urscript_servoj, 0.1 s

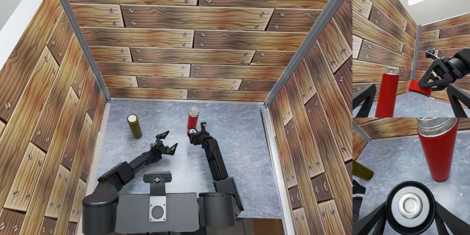R joints -10 21 11 -99 -45 -2 53, 475 -185 173, 69 45 -57, 28 -89 -36, 65. L joints 29 -12 -61 57 32 -21 59, 445 -51 182, 45 -68 58, -88 -47 12, 100. Camera -93 -45 1311, 52 -3 -86, -3 -100 1
servoj([-0.1806, 0.3748, 0.1965, -1.7301, -0.7820, -0.0375, 0.9173]) # right
rq_move(89) # right
servoj([0.5000, -0.2032, -1.0732, 0.9917, 0.5617, -0.3629, 1.0235]) # left
rq_move(1) # left

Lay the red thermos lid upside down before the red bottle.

servoj([-0.1757, 0.3738, 0.2415, -1.6728, -0.6593, -0.0622, 0.8778]) # right
rq_move(194) # right
servoj([0.4447, -0.2473, -1.0249, 1.0922, 0.6037, -0.2521, 0.9363]) # left
